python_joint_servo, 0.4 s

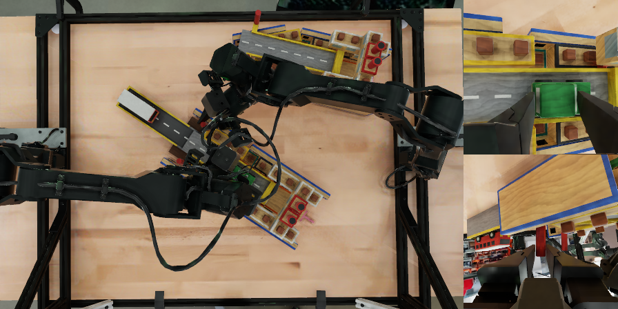R joints -20 120 82 -9 -41 -25, 80 62 107, -43 70 -57, -89 -43 14, 13. L joints -7 111 87 -38 -12 -65, -34 -10 118, 14 -48 -87, -52 -78 35, 33. Camera -3 -2 851, 2 0 -100, -1 -100 0
right.servo_j([-0.349, 2.094, 1.438, -0.159, -0.721, -0.435])
right.gripper.move(0.013)
left.servo_j([-0.120, 1.935, 1.510, -0.661, -0.212, -1.137])
left.gripper.move(0.033)

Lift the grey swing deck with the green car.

right.servo_j([-0.339, 1.990, 1.339, -0.045, -0.692, -0.453])
right.gripper.move(0.000)
left.servo_j([-0.147, 2.055, 1.768, -0.921, -0.273, -1.139])
left.gripper.move(0.000)
